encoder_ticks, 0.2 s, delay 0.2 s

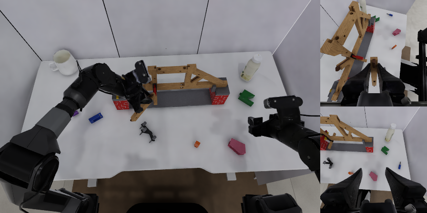R joints 11 50 -45 -1 50 1, 237 -272 258, 62 10 -78, 13 -99 -1, 60. L joints -20 94 -76 -34 59 65, 331 81 219, 14 -56 -81, -95 -31 6, 17. Camera -5 23 834, 44 2 -90, 1 -100 -2
2171,2620,1537,2039,2616,2064,60,1819,3120,1178,1662,2719,2792,17

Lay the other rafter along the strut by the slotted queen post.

2171,2620,1537,2039,2616,2064,60,1798,3171,1121,1528,2734,2752,0
